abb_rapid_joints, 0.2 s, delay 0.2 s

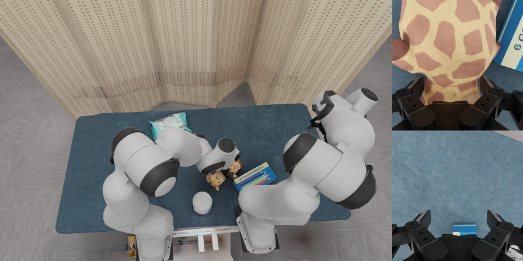R joints -20 -7 -28 -135 4 121 -24, 314 -574 235, 0 17 -99, -95 -31 -5, 85. L joints -17 9 -36 -151 15 157 -63, 239 -106 69, 0 0 -100, -76 -65 -1, 85. Camera -153 38 1222, 49 -3 -87, -9 -100 -2
T_ROB_R: MoveAbsJ [-20.3,-7.4,-28.3,-135.3,3.6,121.3,-23.7], vmax, fine, tool0;
T_ROB_R: g_MoveTo 85.0;
T_ROB_L: MoveAbsJ [-17.4,8.9,-36.3,-150.7,14.6,157.2,-62.6], vmax, fine, tool0;
T_ROB_L: g_MoveTo 84.9;

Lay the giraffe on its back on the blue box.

T_ROB_L: MoveAbsJ [-17.2,9.9,-36.2,-150.1,14.6,157.6,-62.4], vmax, fine, tool0;
T_ROB_L: g_MoveTo 85.0;
